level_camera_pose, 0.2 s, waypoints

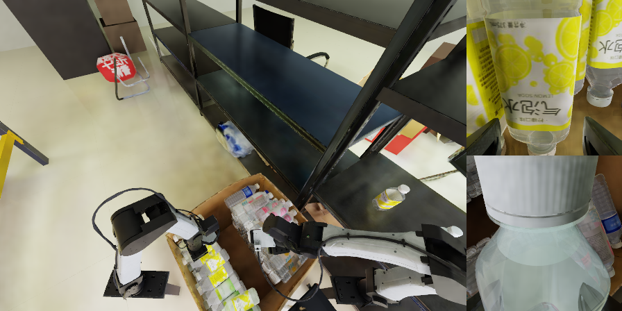R 125 739 200, -33 89 31, -8 -36 93, 54. L -171 904 182, -10 99 -8, 57 -1 -82, 59. Camera 791, 0 78 62, 100 1 0
R531685300467589531492464593054 L457726295490599492557499418059

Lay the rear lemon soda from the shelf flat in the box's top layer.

R512686295474588539472454584030 L460708298503598481554483417073
